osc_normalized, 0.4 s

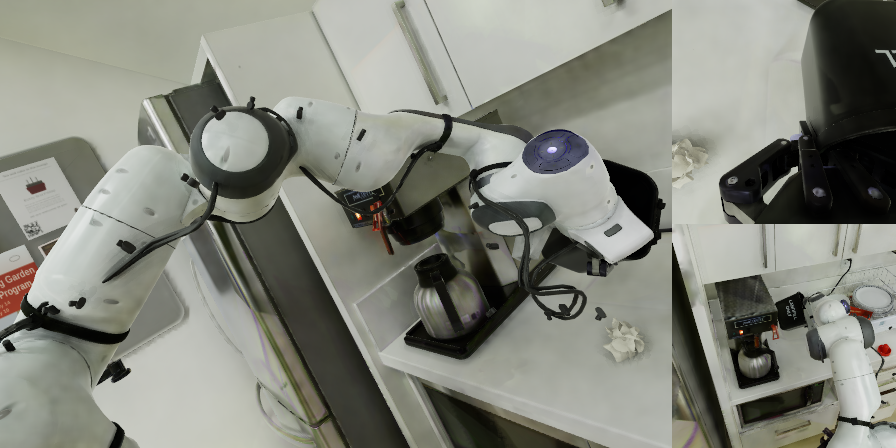R 697 -433 116, 64 4 -77, 74 -29 60, 6. Camera -43 -522 472, 75 65 -11, 54 -71 -45

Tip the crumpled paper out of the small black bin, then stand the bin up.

[0.048, -0.133, 0.073, -0.326, 0.011, 0.314, 1.00]
